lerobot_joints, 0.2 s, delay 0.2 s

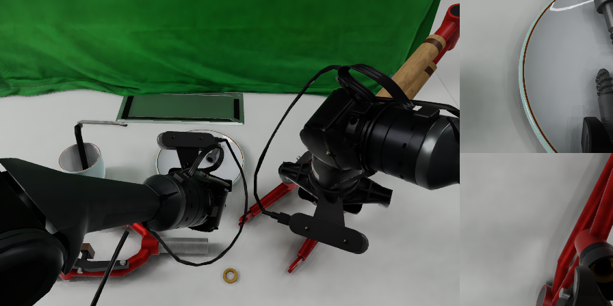R joints 39 104 -77 -20 69 -110, 314 -131 112, 23 -26 -94, 43 89 -14, 33. L joints -42 119 -67 73 39 -103, 418 105 25, 68 19 -71, 12 -98 -15, 20. Camera 33 40 536, 67 -3 -75, 0 -100 3
{"right_j1.pos": 39.1, "right_j2.pos": 103.9, "right_j3.pos": -77.0, "right_j4.pos": -20.4, "right_j5.pos": 69.0, "right_j6.pos": -109.8, "right_grip.pos": 33, "left_j1.pos": -42.5, "left_j2.pos": 119.3, "left_j3.pos": -66.8, "left_j4.pos": 73.0, "left_j5.pos": 39.3, "left_j6.pos": -102.7, "left_grip.pos": 20}

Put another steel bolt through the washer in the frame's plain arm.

{"right_j1.pos": 40.2, "right_j2.pos": 99.9, "right_j3.pos": -78.6, "right_j4.pos": -19.9, "right_j5.pos": 70.9, "right_j6.pos": -111.0, "right_grip.pos": 31, "left_j1.pos": -42.4, "left_j2.pos": 119.6, "left_j3.pos": -67.2, "left_j4.pos": 73.2, "left_j5.pos": 39.3, "left_j6.pos": -102.9, "left_grip.pos": 11}
